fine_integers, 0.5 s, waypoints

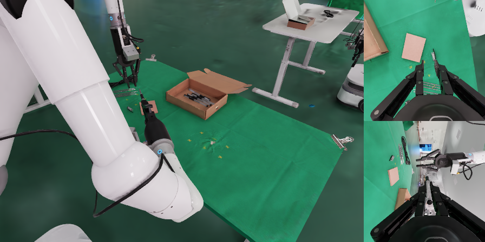R 296 -53 170, 48 88 0, 0 0 100, 8. L 390 145 131, -6 -19 -98, -95 31 0, 25. Camera -136 -627 663, 58 52 -63, 67 -74 0
29583,-5262,16982,5013,19425,19442,810,38973,14517,13094,17492,-24031,1833,2531

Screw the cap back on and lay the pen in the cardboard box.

29717,-5409,17180,5014,19389,19434,0,37408,16099,4614,18989,-21418,3331,2558
